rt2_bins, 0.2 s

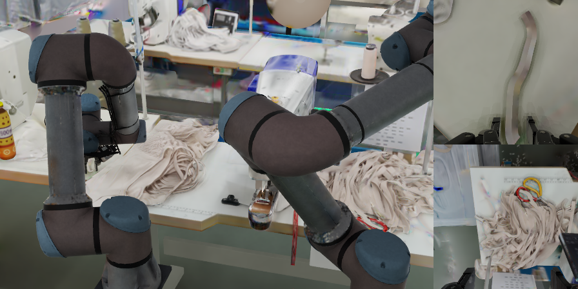R 375 -371 429, 48 -1 -88, 1 100 -1, 88. L 507 672 15, 26 21 -94, 63 -77 0, 33. Camera -1000 -196 945, 86 23 -45, 26 -97 0

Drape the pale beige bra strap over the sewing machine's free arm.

0 128 128 128 128 128 128 0 128 128 128 128 128 128 159
